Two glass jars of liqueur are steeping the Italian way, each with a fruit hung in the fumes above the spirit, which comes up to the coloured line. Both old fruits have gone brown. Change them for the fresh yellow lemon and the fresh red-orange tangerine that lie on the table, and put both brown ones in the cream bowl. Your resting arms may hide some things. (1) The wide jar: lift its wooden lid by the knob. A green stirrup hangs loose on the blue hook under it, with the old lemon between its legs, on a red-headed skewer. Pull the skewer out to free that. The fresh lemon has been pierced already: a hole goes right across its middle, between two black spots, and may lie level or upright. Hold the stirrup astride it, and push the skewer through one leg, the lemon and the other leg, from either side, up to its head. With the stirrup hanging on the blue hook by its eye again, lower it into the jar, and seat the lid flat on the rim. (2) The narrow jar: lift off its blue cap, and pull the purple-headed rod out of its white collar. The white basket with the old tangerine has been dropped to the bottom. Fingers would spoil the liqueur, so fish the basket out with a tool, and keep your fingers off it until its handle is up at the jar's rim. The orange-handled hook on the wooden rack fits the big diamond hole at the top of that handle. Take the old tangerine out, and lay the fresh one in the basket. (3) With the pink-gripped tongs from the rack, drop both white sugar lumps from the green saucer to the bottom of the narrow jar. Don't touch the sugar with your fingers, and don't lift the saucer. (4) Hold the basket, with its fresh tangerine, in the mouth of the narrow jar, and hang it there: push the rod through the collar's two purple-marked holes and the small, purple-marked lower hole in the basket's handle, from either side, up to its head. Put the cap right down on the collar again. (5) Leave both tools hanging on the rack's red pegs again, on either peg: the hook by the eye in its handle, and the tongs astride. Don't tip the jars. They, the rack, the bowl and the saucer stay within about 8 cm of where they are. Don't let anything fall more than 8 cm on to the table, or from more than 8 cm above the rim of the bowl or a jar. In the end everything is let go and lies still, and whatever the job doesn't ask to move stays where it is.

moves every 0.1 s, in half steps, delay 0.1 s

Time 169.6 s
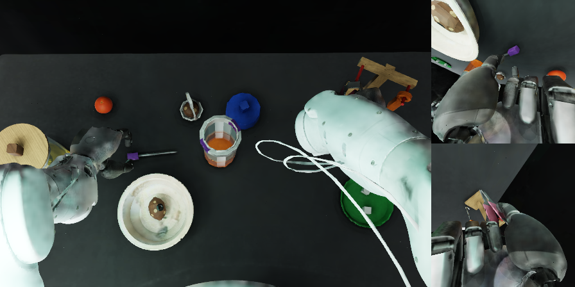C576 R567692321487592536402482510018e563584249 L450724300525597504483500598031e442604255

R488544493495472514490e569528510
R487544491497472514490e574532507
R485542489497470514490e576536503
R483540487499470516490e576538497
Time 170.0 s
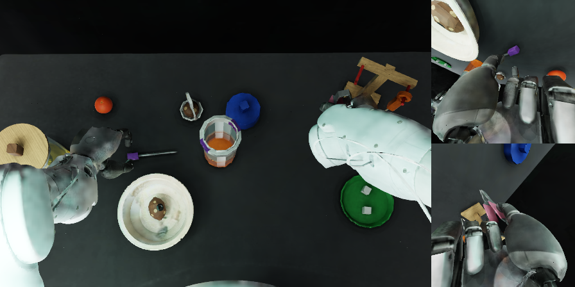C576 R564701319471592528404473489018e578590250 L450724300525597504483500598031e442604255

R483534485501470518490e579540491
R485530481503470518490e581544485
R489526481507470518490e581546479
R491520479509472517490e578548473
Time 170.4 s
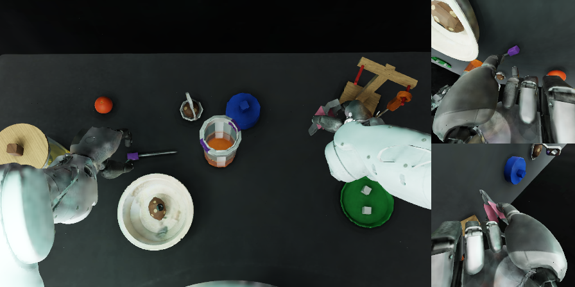C576 R561708316454586521414462467018e594599248 L450724300525597504483500598031e442604255

R495516478511472515490e576550465
R499512478511474515490e575550459
R506506474513476513490e569550452
R514502473515476511490e566548444
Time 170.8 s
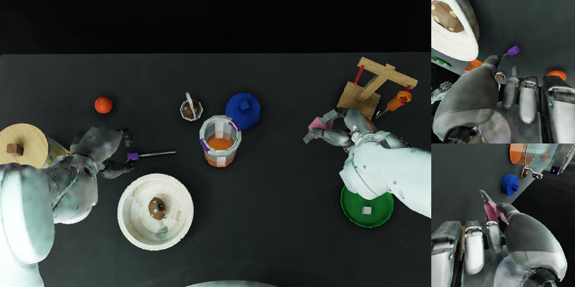C576 R559711311441579516427457446018e610609240 L450724300525597504483500598031e442604255

R520502471518478507490e560546440
R526500470518480505490e554544435
R530500468518480503490e548540431
R536500466518482499490e543538429
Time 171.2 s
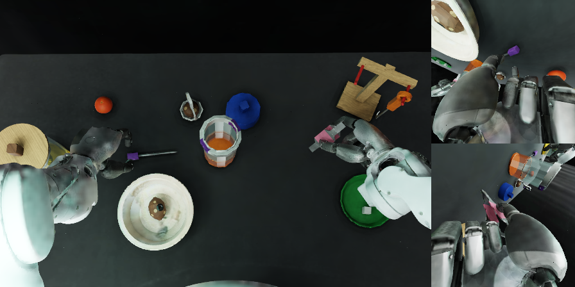C576 R564711305435574516440463429018e622619227 L450724300525597504483500598031e442604255

R538500464516484495490e537532426
R542500463516486493490e531528426
R545502461514488493490e525524425
R547504461513490491490e519520427
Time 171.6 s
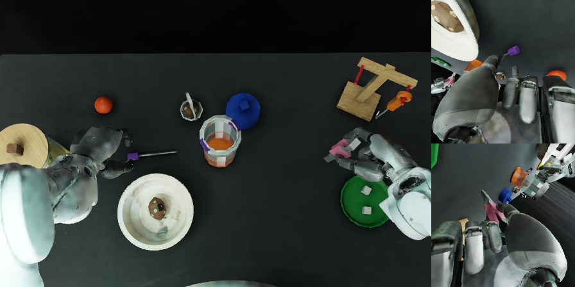C576 R572711297436575517449475418018e630625212 L450724300525597504483500598031e442604255

R549504461513490489490e514516431
R547504459511490487490e510512433
R545506461509492487490e506508438
R544508463507494486490e504506444
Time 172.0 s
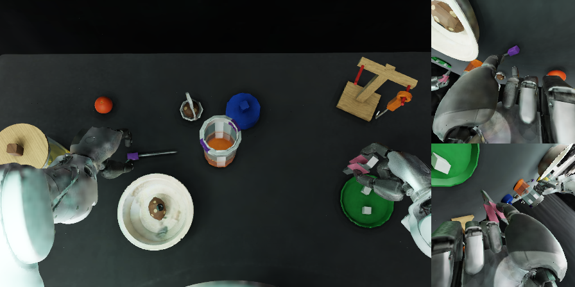C576 R581712289442579519454487412018e633629198 L450724300525597504483500598031e442604255

R540506466505494486490e501506450
R534504470505494488490e499504456
R528504474505496490490e498502464
R523504479502498492490e498500472
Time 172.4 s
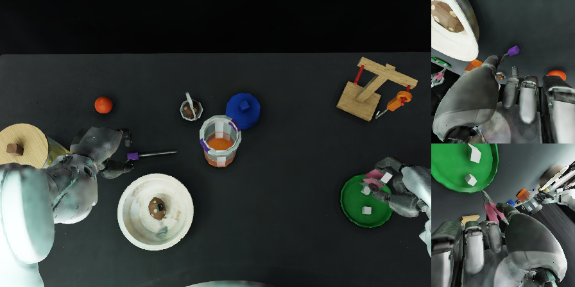C576 R589713282449584520457495410018e633630188 L450724300525597504483500598031e442604255

R517502485500498494490e499500480
R511500491e499500488
R504500496e500500494
hold
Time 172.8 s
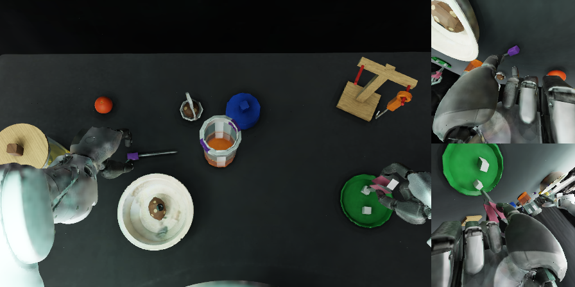C576 R592714279451585519458497409018e633630184 L450724300525597504483500598031e442604255

hold
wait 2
R500500500502500498519
R500500500502500498519
R500500500500500500514
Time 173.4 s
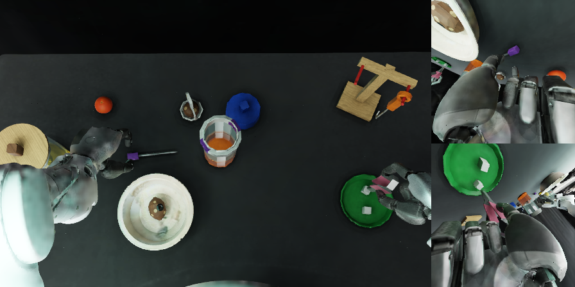C576 R592714279452585520458498409024e633630184 L450724300525597504483500598031e442604255

hold
hold
hold
R502504500505500490500
R502508500507500480500
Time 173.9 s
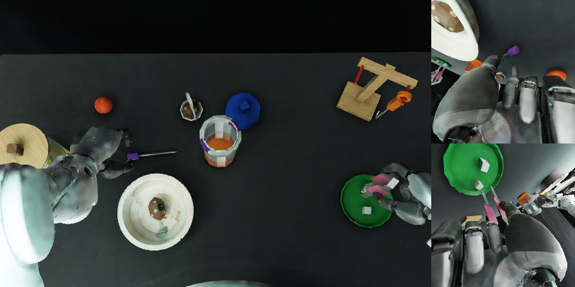C576 R592714279453586520458499409032e633630184 L450724300525597504483500598031e442604255

R500510500507500478500
R500512500507500478500
R500508500505500488500
hold
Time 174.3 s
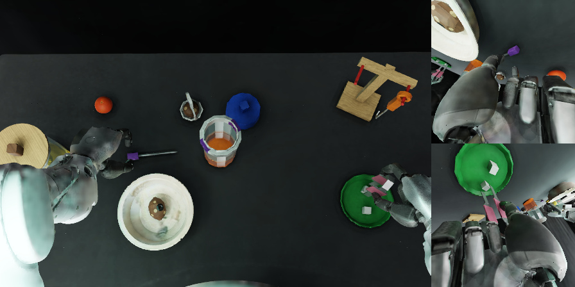C576 R593716279466591525459510409032e633629185 L450724300525597504483500598031e442604255

R500510500
R500516500
R500518500
R500518500
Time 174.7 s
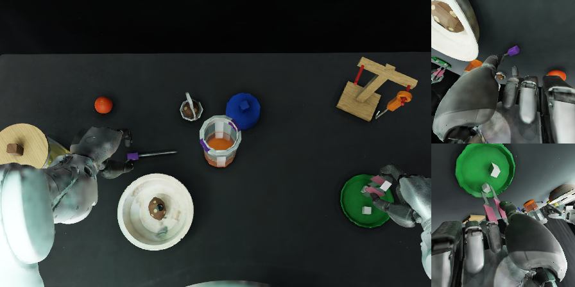C576 R593718279466591526459510410032e633629187 L450724300525597504483500598031e442604255

R498510500
hold
R500500500500500500467
R500500500500500500467
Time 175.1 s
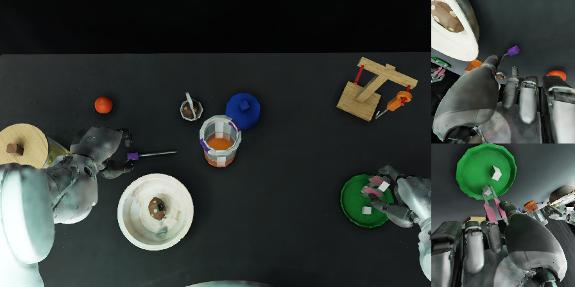C576 R593720279466591526459510409028e633629189 L450724300525597504483500598031e442604255

R500500500500500500478
R500500500500500500478
R500500500500500500478
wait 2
R500486500
R498472500
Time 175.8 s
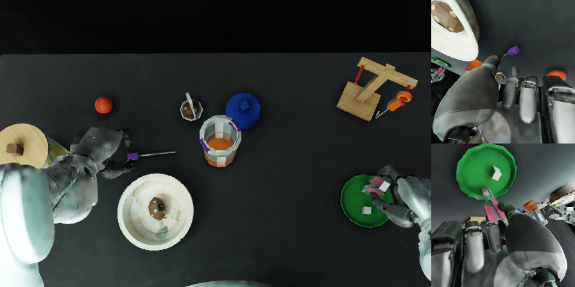C576 R592719279466591525459510409025e633629188 L450724300525597504483500598031e442604255

R478462507502498500490
R457458511502494500490
R439450516502490500490
R429442520504490498490
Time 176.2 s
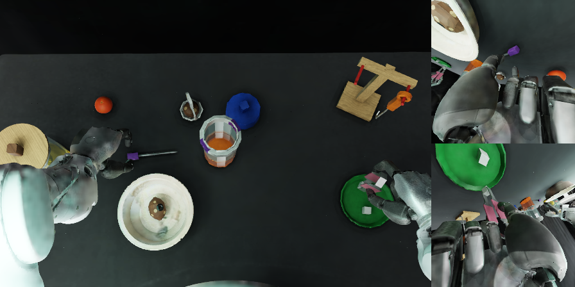C576 R586711281465590525462511408025e633629186 L450724300525597504483500598031e442604255

R425440521504490498490
R423440521502488498490
R423440521504488500490
R423442521504488500490
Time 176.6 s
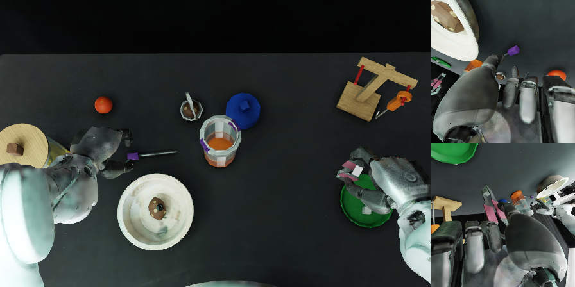C576 R570698285464590524469513406025e633629191 L450724300525597504483500598031e442604255

R423442519502488498490
R423440519504488498490
R423440521504488500490
R421440521504488500490
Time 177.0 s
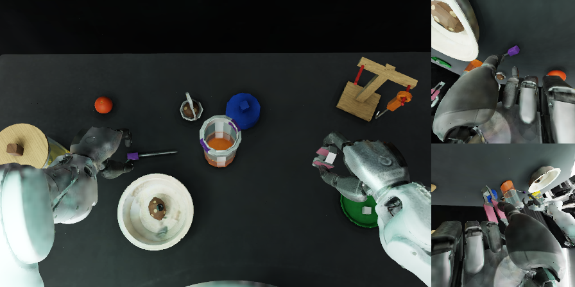C576 R553686289462590524477516404025e632626202 L450724300525597504483500598031e442604255

R423442519504488498490
R427444517502488498490
R447460513502492498490
R465474510
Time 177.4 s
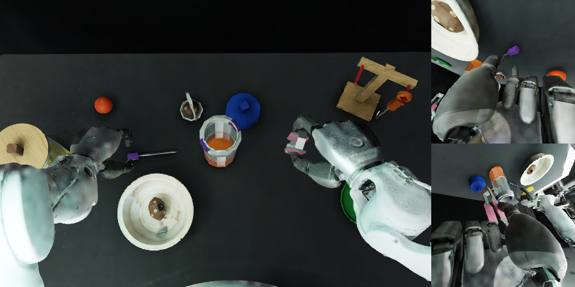C576 R538674293461589522485518403025e629622215 L450724300525597504483500598031e442604255

R484488505
R496496502
hold
hold
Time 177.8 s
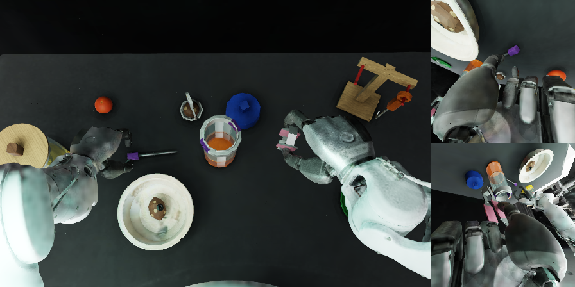C576 R535672294461589522486518403025e627620220 L450724300525597504483500598031e442604255

R492500501500496502490e498498506
R472504502498494504490e488490525
R446506505496490508490e473476548
R427510507496486508490e458464567
R419512509498486508490e443456575
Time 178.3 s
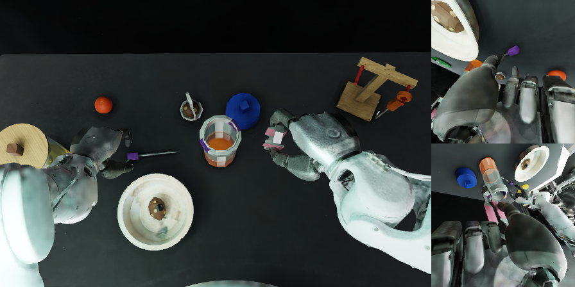C576 R527673295456588518490515402025e623617226 L450724300525597504483500598031e442604255

R417514511498488506490e429448576
R423516515500490502490e417442573
R433514520504490498490e412442561
R444510523506492496490e415446549
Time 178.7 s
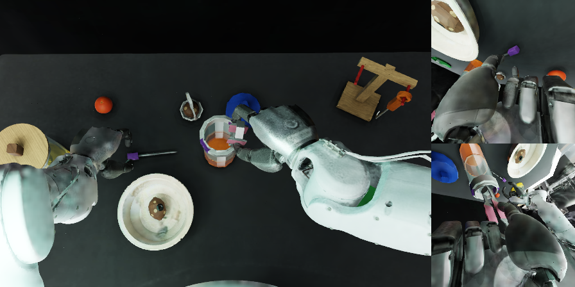C576 R510676298452587513498514401025e608606241 L450724300525597504483500598031e442604255

R456506523508496497490e422454535
R469504520508498497490e438464522
R483502513506498496490e463480512
R494500504e486492503
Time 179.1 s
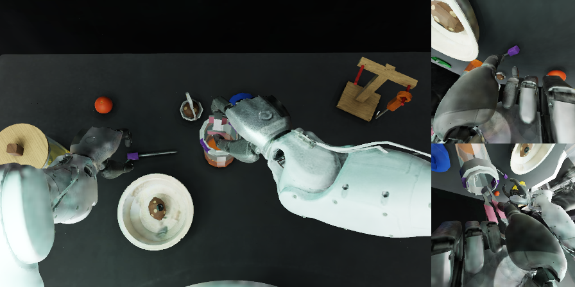C576 R502678303454587517501519402025e594597248 L450724300525597504483500598031e442604255

hold
hold
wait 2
R500500500500500502514
R500500500500500500511
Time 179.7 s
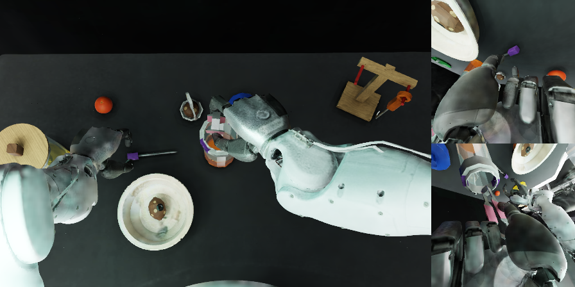C576 R502677303454587517501520402025e592596248 L450724300525597504483500598031e442604255

R500500500500500500510
hold
hold
hold
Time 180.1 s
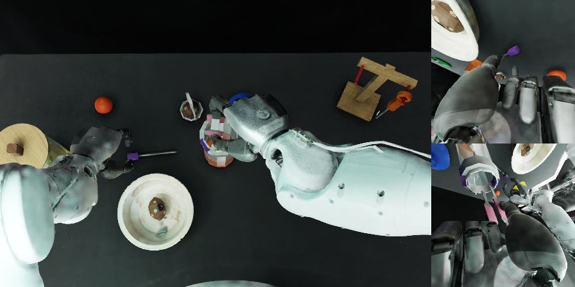C576 R502677303454587517501520402030e592597248 L450724300525597504483500598031e442604255

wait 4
R504500502e504502498
R515496509e514504493
R531490516504498500500e531508486
R547486523508498502500e545512479
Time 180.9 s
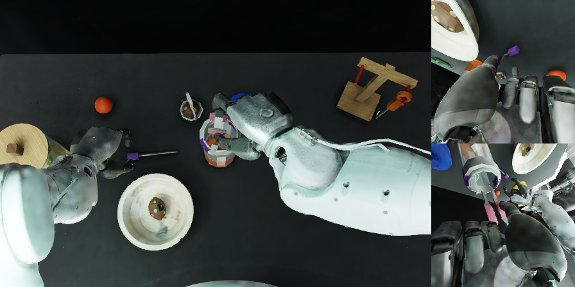C576 R504677304453587518501521402030e595598247 L450724300525597504483500598031e442604255

R562486526508498502500e556518469
R579488525508498501500e567524460
R595492524508498501500e573530450
R607498519508498501500e576534441
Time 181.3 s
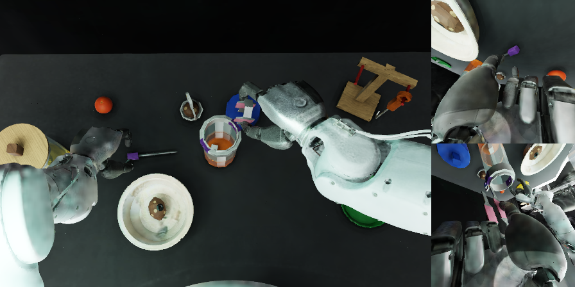C576 R518674309452585522504527404030e607602240 L450724300525597504483500598031e442604255

R618506509506500498500e574542431
R624516498504500496500e571548420
R629526488502500496500e566554412
R630538474500502496500e558558405
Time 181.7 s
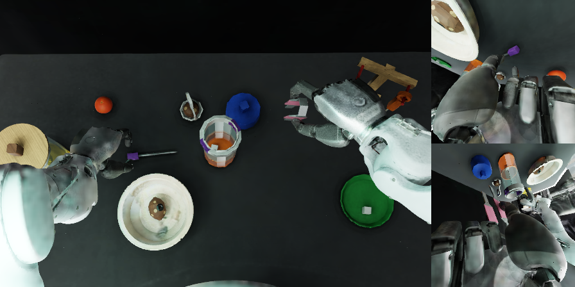C576 R543676310453585525506531405030e623611224 L450724300525597504483500598031e442604255

R629550458496502496500e548562399
R622556448494502496500e537564396
R610564437492504496500e524564397
R597570426488504497500e512564399
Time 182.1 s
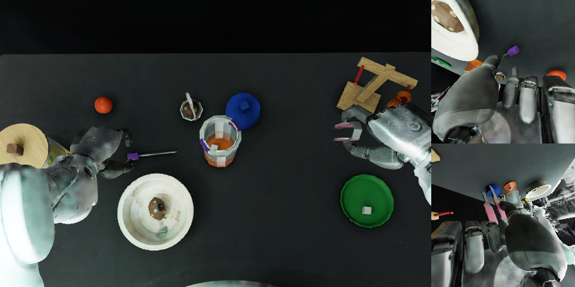C576 R569687300456587523506528404030e632624203 L450724300525597504483500598031e442604255

R585574419486504499500e502560404
R569570420488504499500e494558409
R553566421486504501500e487552419
R541560422486504501500e482546429
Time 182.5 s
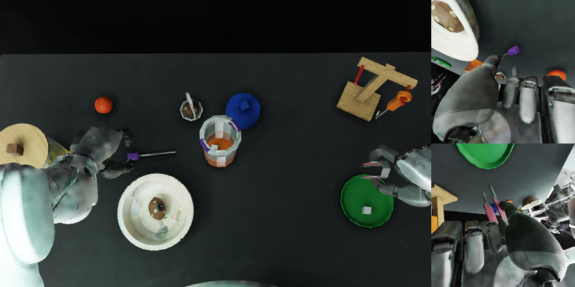C576 R586702283458589515505519402030e632636184 L450724300525597504483500598031e442604255

R528552432488502503500e480538439
R519542445490502503500e481532455
R512530461492502501500e486522467
R505518476e491512481
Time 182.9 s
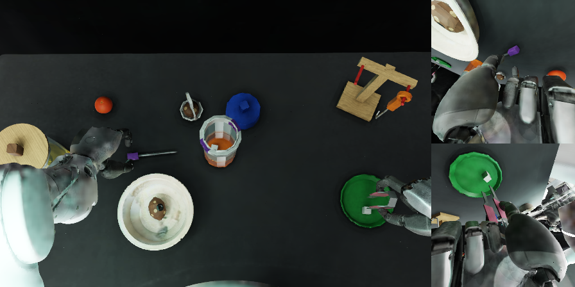C576 R592712270457590508503511401030e628644172 L450724300525597504483500598031e442604255

R502506492e496504494
hold
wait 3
R498510496500504500500
R498518494498510502500
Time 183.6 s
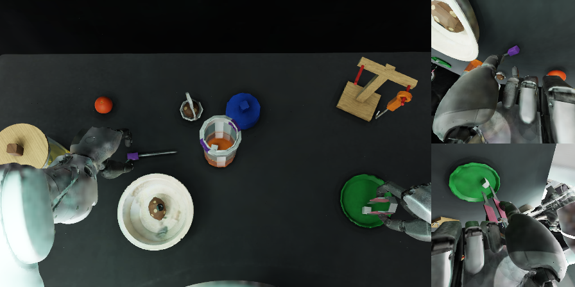C576 R592714268457590508502509400030e628645170 L450724300525597504483500598031e442604255

R498512498498508500500e509476511
R500504500e515464521
R500510500
R500516500
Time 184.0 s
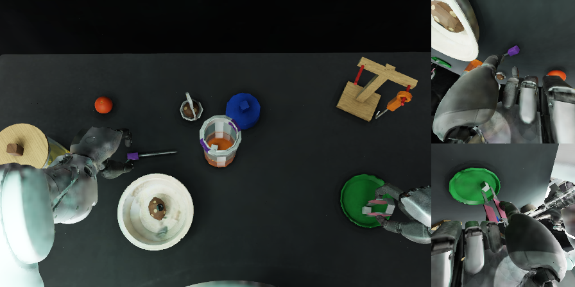C576 R592716267457590509498509400030e629642172 L450724300525597504483500598032e442604255

R500516500
R500516502e510480527
R500510502e509480523
hold
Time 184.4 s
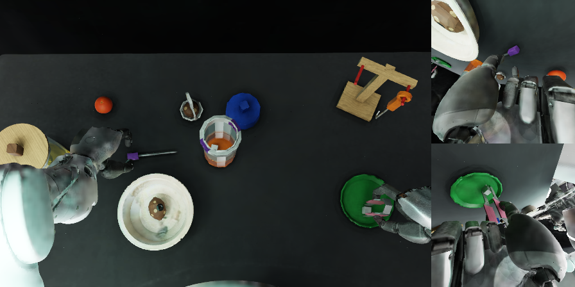C576 R592720268457590509498509400030e630639175 L450724300525597504483500598032e442604255

R500500500500500500468
R500500500500500500468
R500500500500500500478
R500500500500500500478
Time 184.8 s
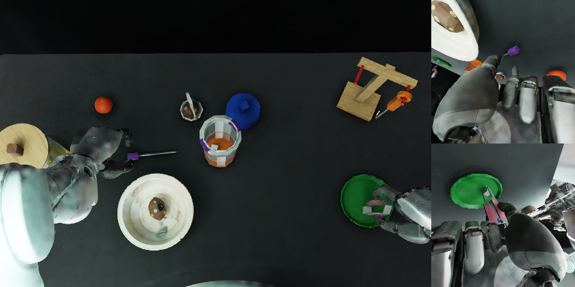C576 R592720267457590508498508400025e631639176 L450724300525597504483500598032e442604255

R500500500500500500478
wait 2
R500486500
R498472502
R477462509502494500490
R459458515502490500490
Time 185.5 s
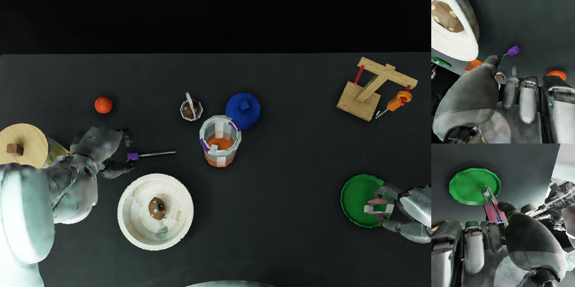C576 R591716268457590508499509400025e630638175 L450724300525597504483500598032e442604255

R442450522502488500490e508482527
R430442528502486500490e512478539
R426442529502484498490
R426442531502484498490
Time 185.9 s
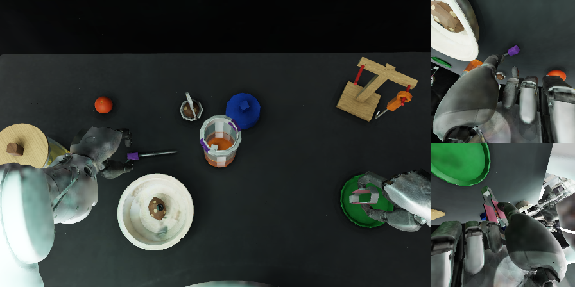C576 R578705273456590506508510401025e632635180 L450724300525597504483500598032e442604255

R426440529502484498490
R426440529502484498490
R426440529502484498490
R426442529502484498490
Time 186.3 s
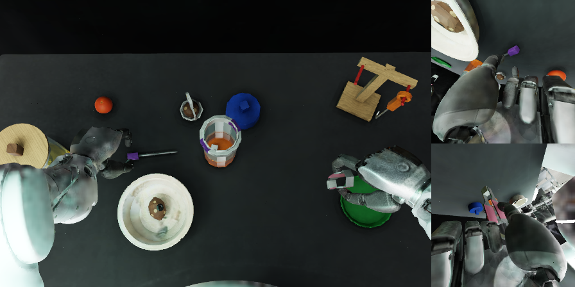C576 R562692280456590502520512403025e633630193 L450724300525597504483500598032e442604255

R426442529502484498490
R426440529502484498490
R428442530502484498490
R430446528502486498490
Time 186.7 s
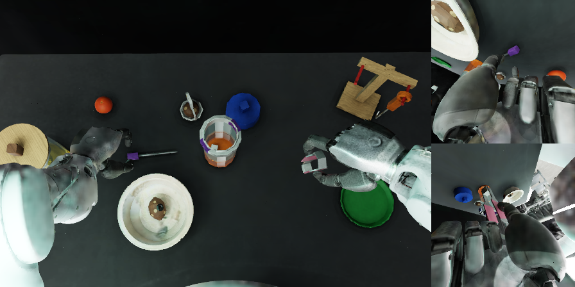C576 R546679286457590498531513406025e631621208 L450724300525597504483500598032e442604255

R449460521502490498490
R467474514502492500490
R486488505
R496496500
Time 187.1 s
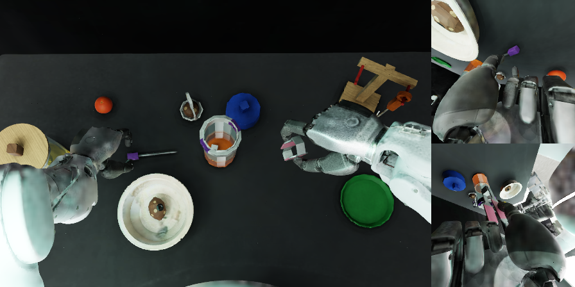C576 R537672290457590497537514408025e627614218 L450724300525597504483500598032e442604255

hold
hold
R494504508500498498490e493496514
R474510528500492494490e475494549
R439518548502484492490e453498585
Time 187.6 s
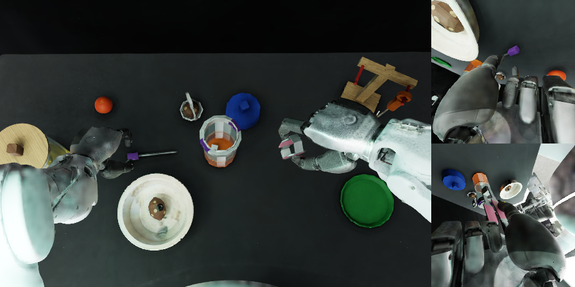C576 R535672292459591496539514409025e624614222 L450724300525597504483500598032e442604255

R401524550500478496490e431512606
R375524538500476502490e421528605
R378520522498480508490e427538586
R415512509498488508490e449532551
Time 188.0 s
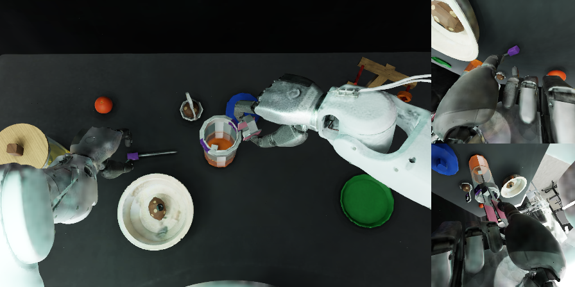C576 R514676301460591491552514416025e612617241 L450724300525597504483500598032e442604255

R464506502498494504490e479514521
R492502499
hold
hold
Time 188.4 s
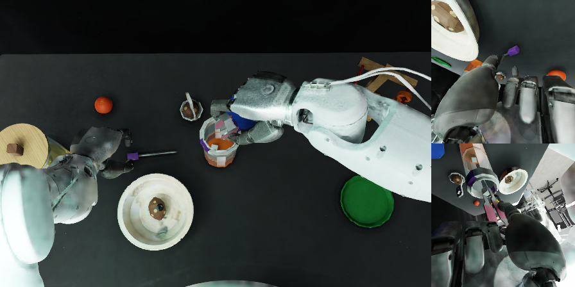C576 R507677302458590488555515418025e607620246 L450724300525597504483500598032e442604255

hold
R500500500500500500514
R500500500500500500511
R500500500500500500510
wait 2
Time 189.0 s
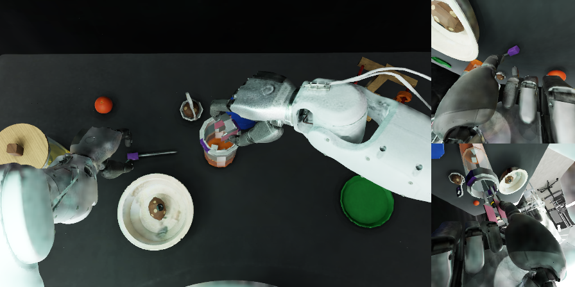C576 R507677302458590488555515418030e607620246 L450724300525597504483500598032e442604255

hold
hold
hold
R500500500500500500468
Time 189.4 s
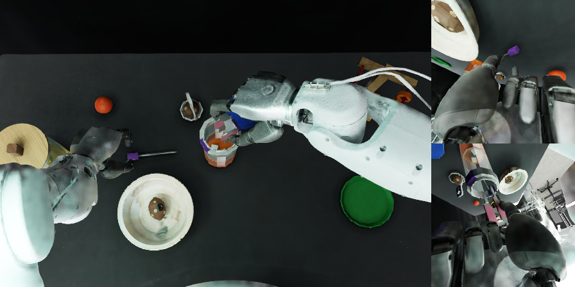C576 R507677302458590488555515418030e607620246 L450724300525597504483500598032e442604255

R500500500500500500468
R500500500500500500486
R500500500500500500486
R500500500500500500486
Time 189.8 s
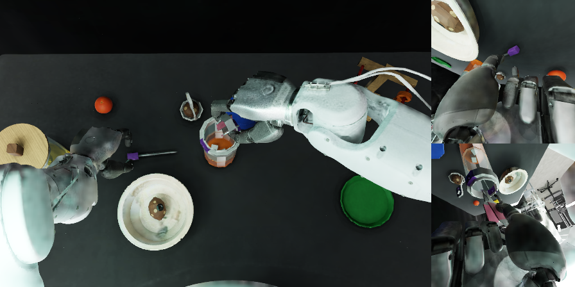C576 R507677302458590488555515418017e607620246 L450724300525597504483500598032e442604255

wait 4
Re500498500
R498496500498504500490e500494500
R496492502494510504490e498488500
R498490502490512505490e498482500
R498488504488516505490e496478500
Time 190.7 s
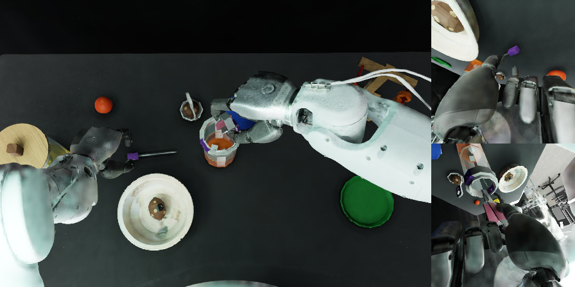C576 R506677302457589487552513415016e606619246 L450724300525597504483500598032e442604255

R500488506486520505490e496474498
R502488506482524505490e496470498
R507490508480528503490e494466496
R513492513480532503490e494462494
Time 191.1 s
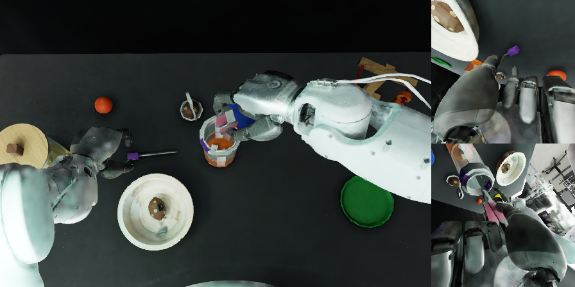C576 R507674303450585483536502407016e606612246 L450724300525597504483500598032e442604255

R519492515478536503490e495460492
R527496516476538500490e495460490
R535498516476540500490e495458488
R541500515474542500490e495458486
